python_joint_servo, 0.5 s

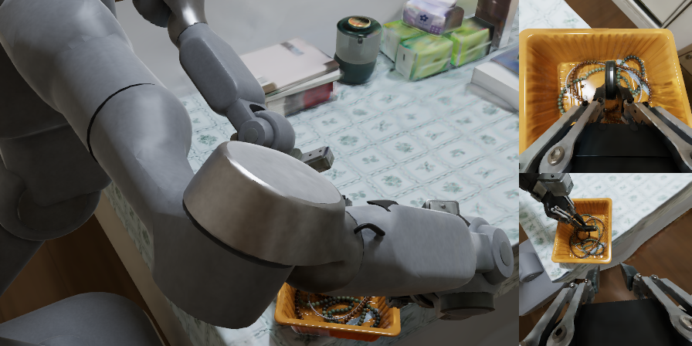R joints 53 1 -117 93 43 -8 -42, 390 -403 173, 25 43 -87, 87 -50 1, 40. L joints 3 -85 76 -80 -95 22 -35, 409 -214 53, 30 -45 -84, -71 -70 13, 19. Camera -126 -854 957, 38 67 -63, 87 -49 0
right.servo_j([0.930, 0.010, -2.040, 1.632, 0.751, -0.132, -0.739])
right.gripper.move(0.040)
left.servo_j([0.056, -1.479, 1.323, -1.395, -1.657, 0.382, -0.607])
left.gripper.move(0.019)

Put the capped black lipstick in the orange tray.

left.servo_j([0.089, -1.492, 1.315, -1.360, -1.619, 0.393, -0.599])
left.gripper.move(0.036)
